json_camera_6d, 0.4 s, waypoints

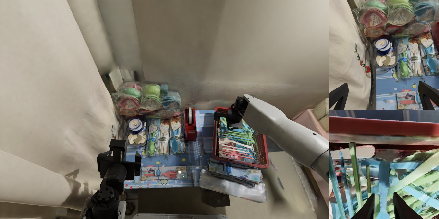R 360 96 903, 1 57 82, 18 -81 55, 23. L -145 155 576, -3 -35 94, 99 9 7, 88. Base. Camera 889, -2 -56 -83
{"right": {"position": [0.360, 0.096, 0.903], "rotation": [-0.984, -0.138, 0.112, 0.177, -0.813, 0.555], "gripper": 0.023}, "left": {"position": [-0.145, 0.155, 0.576], "rotation": [0.104, -0.934, -0.341, 0.994, 0.087, 0.066], "gripper": 0.088}, "base": [0.000, 0.000, 0.000]}

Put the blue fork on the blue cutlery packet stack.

{"right": {"position": [0.362, 0.102, 0.914], "rotation": [-0.984, -0.138, 0.113, 0.178, -0.811, 0.557], "gripper": 0.024}, "left": {"position": [-0.145, 0.155, 0.576], "rotation": [0.104, -0.934, -0.342, 0.994, 0.087, 0.066], "gripper": 0.088}, "base": [0.000, 0.000, -0.001]}
